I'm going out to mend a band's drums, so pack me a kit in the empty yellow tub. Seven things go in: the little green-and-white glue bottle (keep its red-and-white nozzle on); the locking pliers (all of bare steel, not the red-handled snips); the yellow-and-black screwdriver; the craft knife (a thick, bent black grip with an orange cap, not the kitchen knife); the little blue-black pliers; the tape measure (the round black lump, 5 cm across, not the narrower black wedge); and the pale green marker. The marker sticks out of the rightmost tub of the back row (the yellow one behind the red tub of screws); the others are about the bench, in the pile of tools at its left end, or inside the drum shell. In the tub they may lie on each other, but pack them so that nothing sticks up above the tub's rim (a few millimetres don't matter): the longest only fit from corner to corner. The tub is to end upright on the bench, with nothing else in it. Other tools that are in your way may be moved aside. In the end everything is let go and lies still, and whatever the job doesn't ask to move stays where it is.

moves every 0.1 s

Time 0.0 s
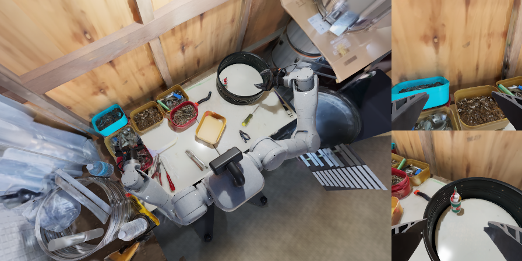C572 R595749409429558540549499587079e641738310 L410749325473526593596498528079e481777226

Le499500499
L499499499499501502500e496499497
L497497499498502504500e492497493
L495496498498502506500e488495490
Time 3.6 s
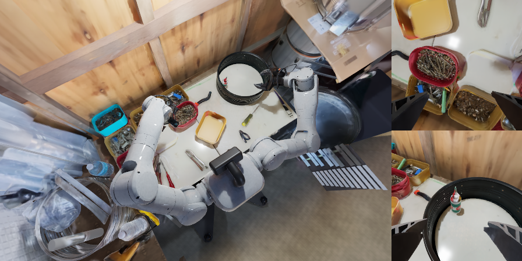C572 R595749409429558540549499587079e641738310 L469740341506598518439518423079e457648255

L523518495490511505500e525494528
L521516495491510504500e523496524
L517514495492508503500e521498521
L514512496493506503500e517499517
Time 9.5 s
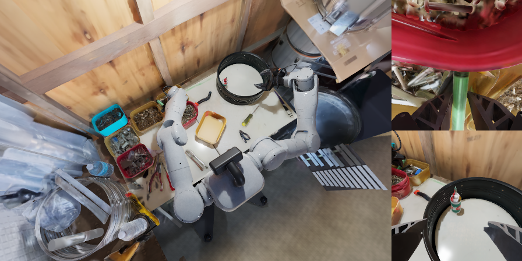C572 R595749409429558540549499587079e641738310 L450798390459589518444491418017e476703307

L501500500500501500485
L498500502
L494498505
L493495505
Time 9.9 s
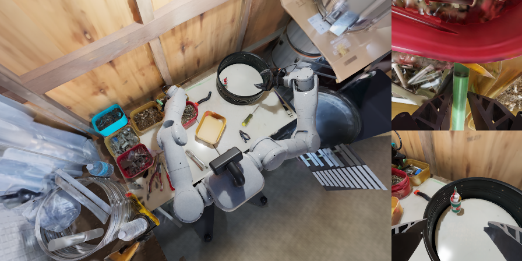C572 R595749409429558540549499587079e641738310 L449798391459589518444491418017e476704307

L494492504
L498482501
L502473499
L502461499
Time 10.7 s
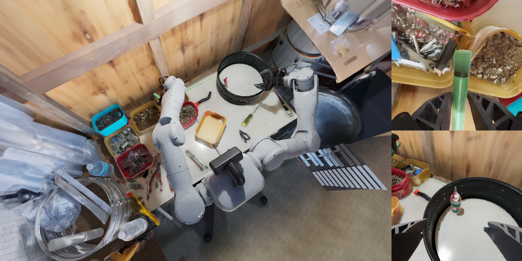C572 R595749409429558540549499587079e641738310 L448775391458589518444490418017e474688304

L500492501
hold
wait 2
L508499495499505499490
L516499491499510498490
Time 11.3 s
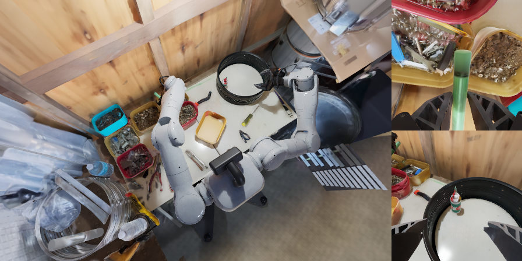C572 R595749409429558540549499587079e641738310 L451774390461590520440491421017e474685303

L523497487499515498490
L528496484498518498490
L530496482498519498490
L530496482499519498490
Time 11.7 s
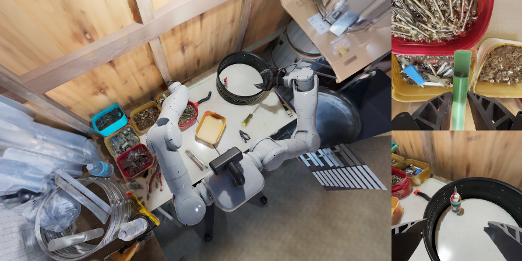C572 R595749409429558540549499587079e641738310 L462773384470591527421492439017e472674298

L529497482498519498490
L530497482498519498490
L530496482498519498490
L530496482498519498490
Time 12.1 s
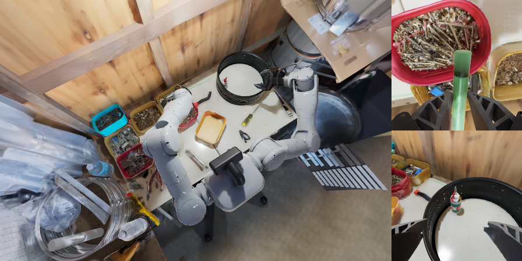C572 R595749409429558540549499587079e641738310 L473772377480593531408493461017e471667293

L530497483498519498490
L530498482498518498490
L530499483498518499490
L529501483497519499490
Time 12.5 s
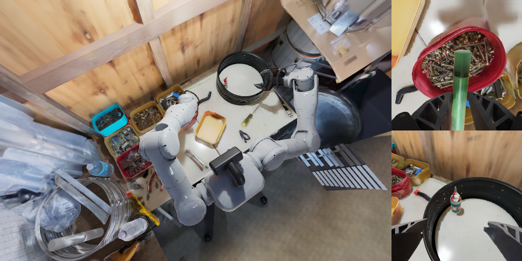C572 R595749409429558540549499587079e641738310 L485772370491594533401494487017e470662289

L529504483497519499490e495499497
L529507484497519499490
L531510484497519498490
L530512484497519499490
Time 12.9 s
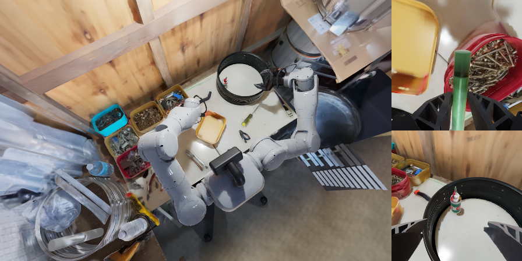C572 R595749409429558540549499587079e641738310 L499775363502595530402496520017e469662288

L529512483496518500490
L530512483496518500490
L531512483497519500490
L530513483497519500490
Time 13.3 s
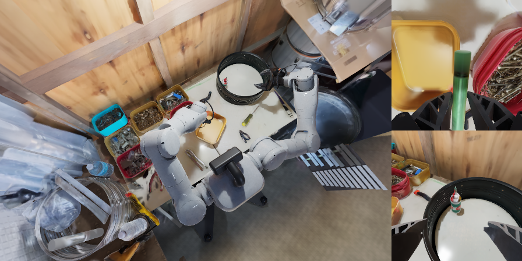C572 R595749409429558540549499587079e641738310 L510779357509597524411497546017e471664291

L530513483496519501490
L530512483496519501490
L529512485497519500490
L526513487497519500490
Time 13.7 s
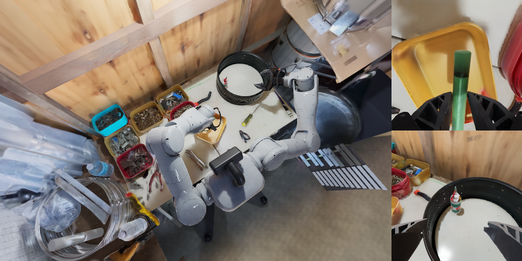C572 R595749409429558540549499587079e641738310 L521784350513598517425498566017e474667294

L521521489498514500490
L516527492499508500490
L508533495499504500490
L503536499e497530515
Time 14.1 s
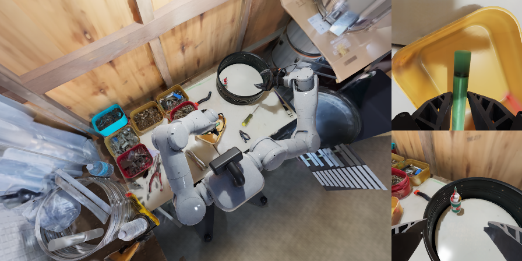C572 R595749409429558540549499587079e641738310 L527796347515598513436499577017e477675300

L500527500e492526510
L501524498
L500525501
L500525500
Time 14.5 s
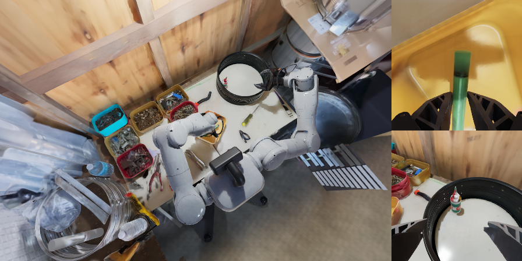C572 R595749409429558540549499587079e641738310 L528806347515598512436500577017e476684303

L500521500
L500511501500500500514e497512503
L500504500500500500509e496506501
L501500501500500500506
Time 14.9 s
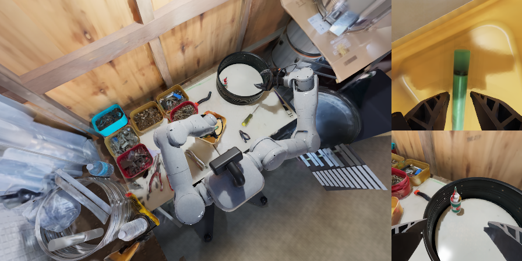C572 R595749409429558540549499587079e641738310 L527810347515598512436500577025e476687305

hold
hold
hold
L499488500
L498476499
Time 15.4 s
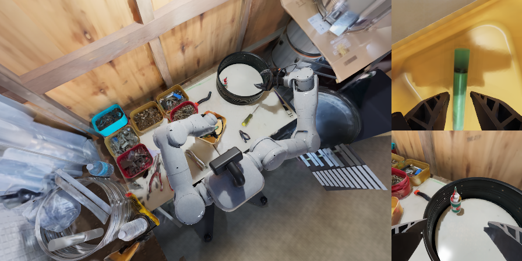C572 R595749409429558540549499587079e641738310 L527807347515598512436500577025e475685304

L498464500
L499459499
L499456500499497502531
L499456499497494504531e503473487
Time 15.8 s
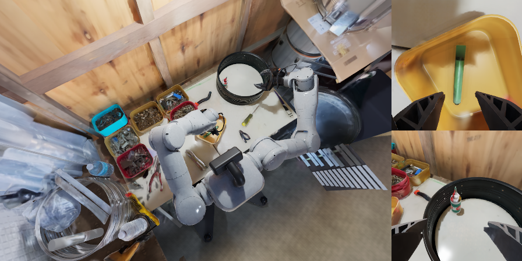C572 R595749409429558540549499587079e641738310 L527791346512599510433501574045e475675299

L500461501495491506518
L500465502493489508500
L500472504494491507500
L500477505496493506500
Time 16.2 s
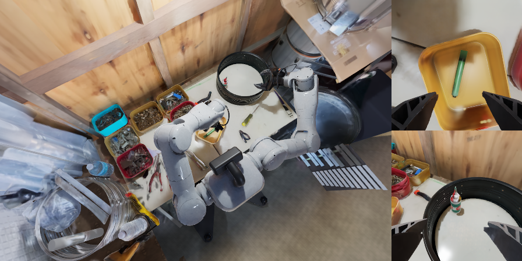C572 R595749409429558540549499587079e641738310 L527780345503600501424501565055e481668297

L499488504498496504500e518490497
L499496504e510494497
L498500502
L499499501
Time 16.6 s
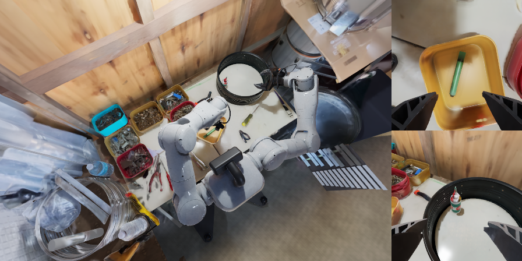C572 R595749409429558540549499587079e641738310 L526777346499600499422500563055e485665296

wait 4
L495500494500495500500
L491500489499490500500
L483500483499486501500
L480500480499483501500
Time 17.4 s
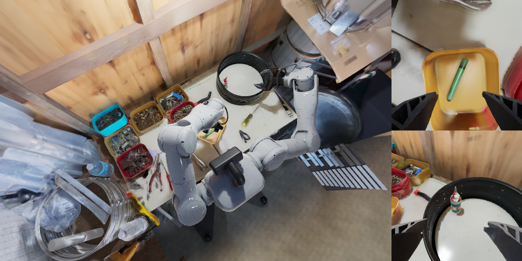C572 R595749409429558540549499587079e641738310 L523776341501600498412501548055e486661292

L477500477498483502500
L478500477498483502500
L478500477498482502500
L478500477498482502500e489490487
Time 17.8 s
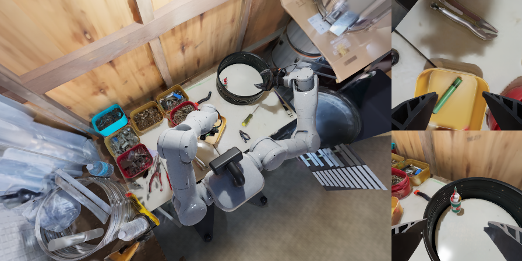C572 R595749409429558540549499587079e641738310 L514776332500600496403501522055e486655286

L478500478499483502500e485492488
L481502477498483500500
L479503475498482500500
L477503475498482501500
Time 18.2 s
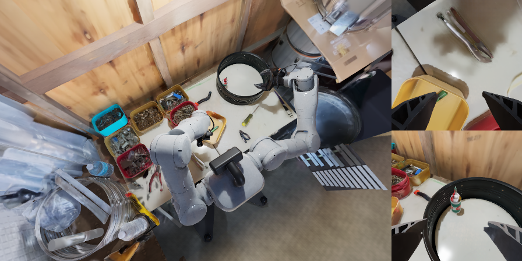C572 R595749409429558540549499587079e641738310 L506777323501600494400501495055e481651281

L475504474497482501500
L474505475498482500500
L474506474498482500500
L475507473497482499500
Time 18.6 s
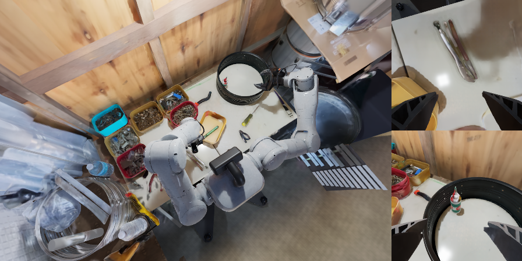C572 R595749409429558540549499587079e641738310 L496779313504600492405501469056e477649276

L475507474497482499500
L477507476498483500500
L485504484498490500500
L488503486498492500500e489500493
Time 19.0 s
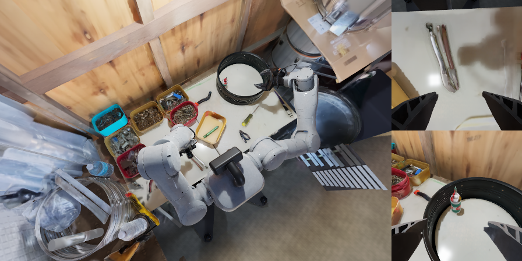C572 R595749409429558540549499587079e641738310 L489781306506599491413500451056e473648273

L488503487499491500500
L490504486499491499500
L492503489499493499500
L494502492499495500500
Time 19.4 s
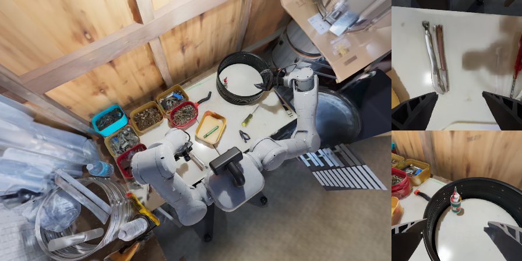C572 R595749409429558540549499587079e641738310 L484782302507599490420500440056e469648270

L495502493499496500500
L495502493499497500500
L495501494499496500500
L496501494499496500500
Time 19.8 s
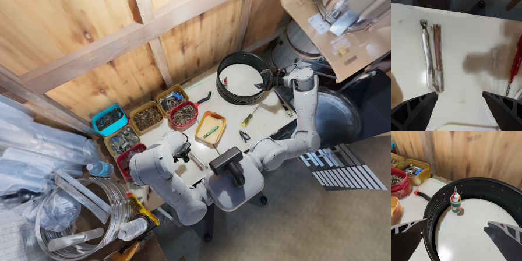C572 R595749409429558540549499587079e641738310 L482783300508599490423500437056e468648269

L495502494500497500500
L496501495500497499500
L498500497
L500500498
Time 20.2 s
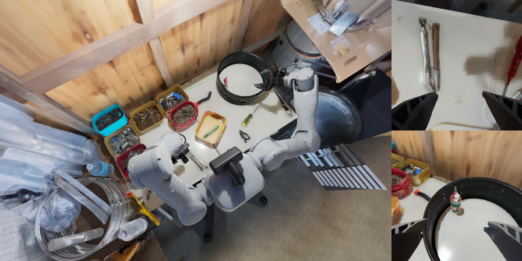C572 R595749409429558540549499587079e641738310 L480783299509599491425500433056e467648268

L501500498
L501500498
hold
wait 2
R497500500501499499500e500499501
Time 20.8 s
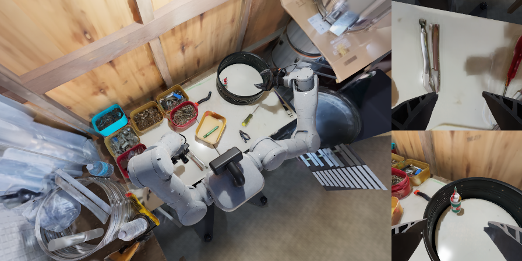C572 R595749409429558541549498587079e641737310 L481783298509599490425500433056e467648268

R488501500503495496500e500498505
R476502499506489493500e499495510
R464502498510483490500e498492514
R455504495513478486500e498490518
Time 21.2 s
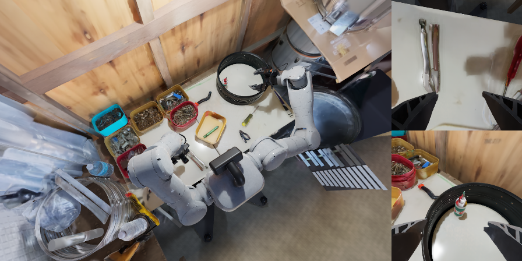C572 R584750409430563534530483594079e641735314 L481783298509599490425500433056e467648268

R449505491515474484500e497487521
R445507485516470483500e497483522
R445511479517467482500e497480523
R449515472518463481500e496477522
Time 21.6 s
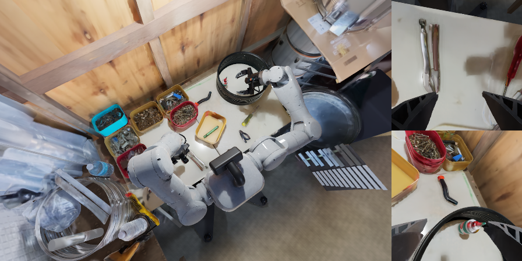C572 R562755402435574520479459589079e640728323 L481783298509599490425500433056e467648268

R456519465518460480500e496475521
R465523460517459480500e496472518
R476526455515458480500e497470516
R489530452512458480500e497468512
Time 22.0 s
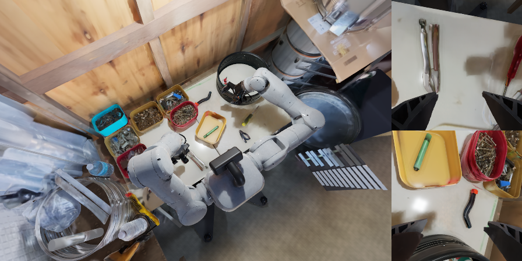C572 R550763387450586506428455553079e639718329 L481783298509599490425500433056e467648268

R502531451509459481500e498467509
R515530452506461481500e499467505
R526528453503463482500e499467502
R535529453499466482500e499471499
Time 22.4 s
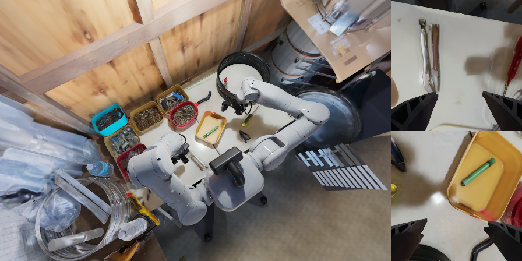C572 R555775368476597493403476496079e638707332 L481783298509599490425500433056e467648268

R544529451497466482500e500464496
R552527449495465481500e499452495
R558524449493466481500e498443494
R559519452493468482500e497435494
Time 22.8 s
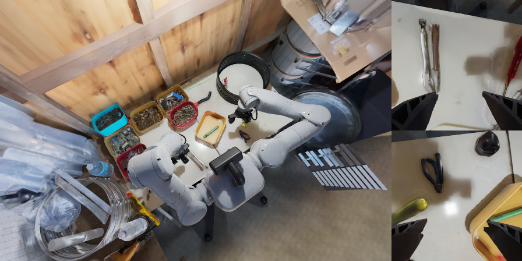C572 R566781355495599485406491467079e640708329 L481783298509599490425500433056e467648268

R550513460493475485500e494430496
R529507475494488492500e489427503
R515500488496495494500e483427513
R507497495497498494500e478426521
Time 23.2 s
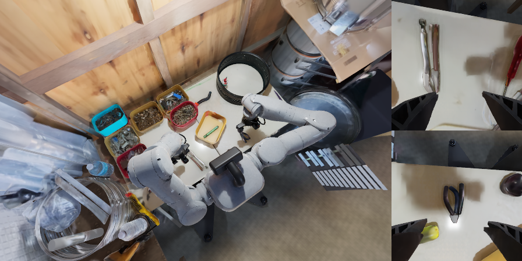C572 R580786344509598480416497446079e644708322 L481783298509599490425500433056e467648268

R504496497498498494500e477426524
R504496498498498494500e477426524
R504496498498498494500e477426525
R504496498498498494500e476426525
R504495498498498494500e476426525
R503495498498498494500e476426525
R503495498498498494500e476426525
R503495498498498494500e476426525
R503495498498498494500e476426525
R503495498498498494500e476426525
R503495498498498494500e476426525
R503495498498498494500e476426525
R503495498498498494500e476426525
R498500499500500500500e500500501
R494501497499499501500e498501504
R487502495498498503500e496502508
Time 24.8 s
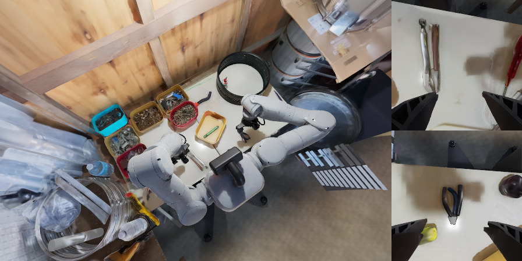C572 R579786343508597479416496446079e643708323 L481783298509599490425500433056e467648268

R480503493498496504500e494502512
R476503490497495504500e491501516
R473503487496495505500e489500519
R472503486497494505500e487498520
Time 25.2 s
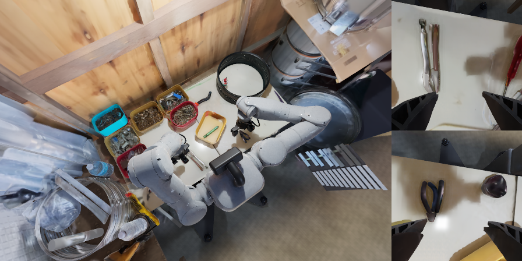C572 R570788339504597475420489441079e641708328 L481783298509599490425500433056e467648268

R473503485497493504500e485495522
R476503483496493503500e483491523
R481503484496493502500e482485522
R485501489499493501500e481479521
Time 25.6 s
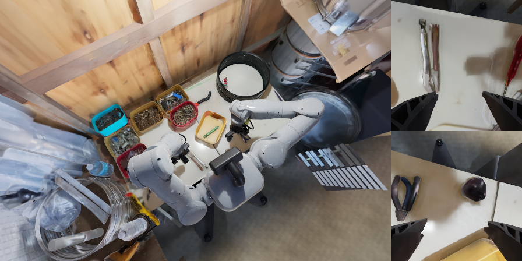C572 R561790331502595469427481435079e634705337 L481783298509599490425500433056e467648268

R491500493500494499500e481475518
R498501494500495498500e481471515
R504501499501497497500e482467510
R510500503502499496500e484465505
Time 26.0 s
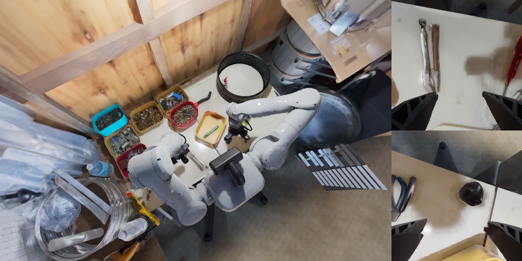C572 R559791328506595469431482430079e627694343 L481783298509599490425500433056e467648268

R514499508503500496500e486463500
R518498512504502496500e488462495
R521496515505504496500e489462491
R523494517505505496500e491463487
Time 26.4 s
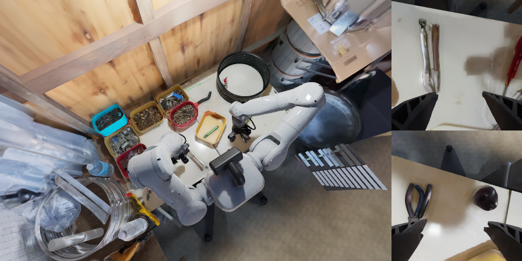C572 R567790332511596473428489432079e621678341 L481783298509599490425500433056e467648268

R524493518506506496500e493466484
R524492518506507497500e495469481
R522490517505508498500e497472480
R520490516505508499500e498476480
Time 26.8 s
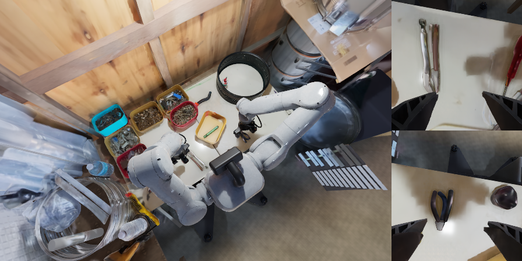C572 R577787338512597478421496439079e619666334 L481783298509599490425500433056e467648268

R517491514505507499500e499480481
R514492511504506499500e500485484
R509494509503504500500e500489487
R505496506503502501500e500493491
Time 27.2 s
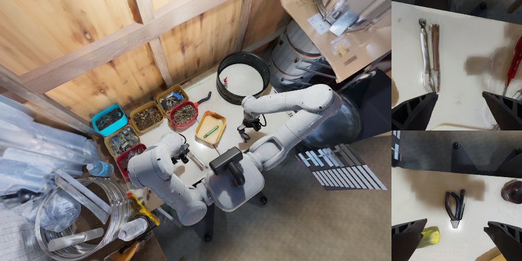C572 R582785342512598482417500444079e619660329 L481783298509599490425500433056e467648268

R502498503e500496495
hold
hold
R499499501
R499499501
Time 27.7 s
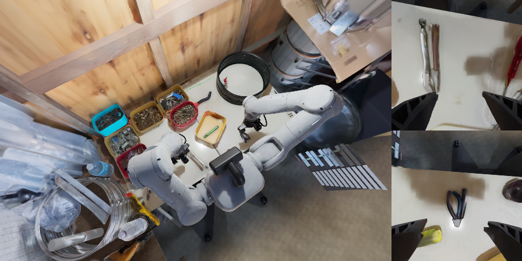C572 R582784342511598483417500445079e619660328 L481783298509599490425500433056e467648268

hold
hold
hold
R501514498499501500483
R503529496499501500483
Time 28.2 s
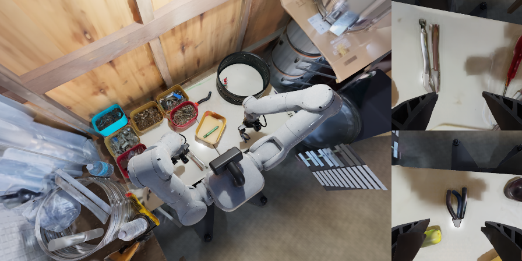C572 R582786342511598483416500445072e619661329 L481783298509599490425500433056e467648268

R504524495499500499491
R503525493
R503532495
R504527493
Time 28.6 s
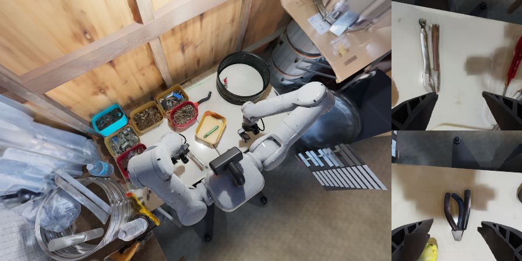C572 R584798341512598484417501445063e621670336 L481783298509599490425500433056e467648268

R504523493
R503524496
R503522495
R503518495
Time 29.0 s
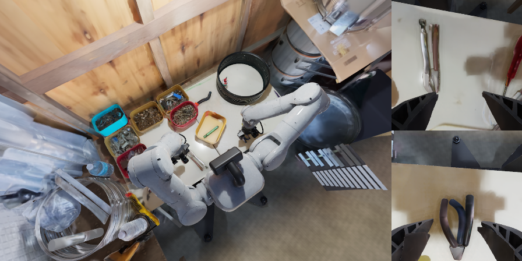C572 R585807339512598483417500445063e623679340 L481783298509599490425500433056e467648268

R502510497500501500460
R500504499500501500460
R500501501500500500460
R501499500500500500466
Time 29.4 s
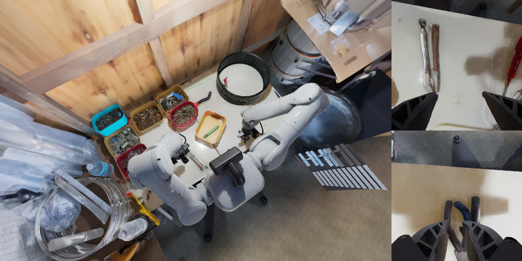C572 R585809339512598483416501445010e623681341 L481783298509599490425500433056e467648268

R500499499499500500483
Re497501503
hold
hold
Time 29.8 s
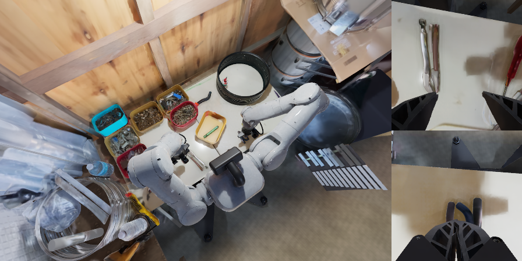C572 R585809338512598482417500445000e623680341 L481783298509599490425500433056e467648268

hold
R498492502
R497484503
R493477506
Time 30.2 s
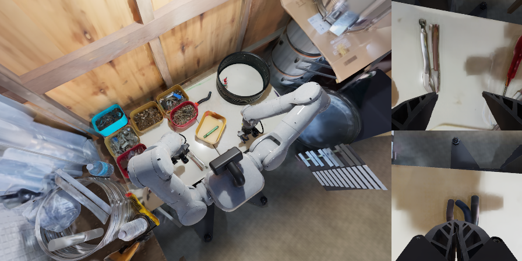C572 R584805339512598482416500446000e621676340 L481783298509599490425500433056e467648268

R490475509
R486472512
R484469513
R489471510
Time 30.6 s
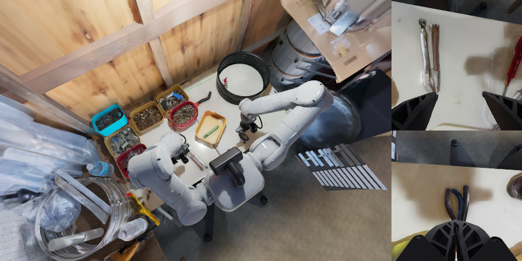C572 R579793342512598481416500446000e618668337 L481783298509599490425500433056e467648268

R494475507
R498486502
R500495501e496492496
Re496495499
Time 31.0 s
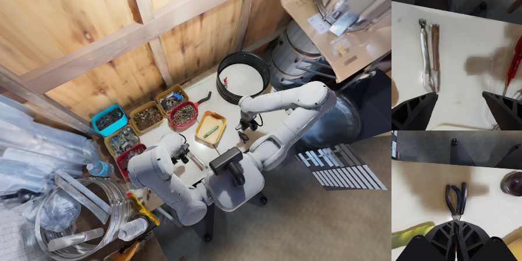C572 R578788344511598482416500445000e617663334 L481783298509599490425500433056e467648268

hold
hold
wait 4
R502509496501500500540
R505517492501500499540
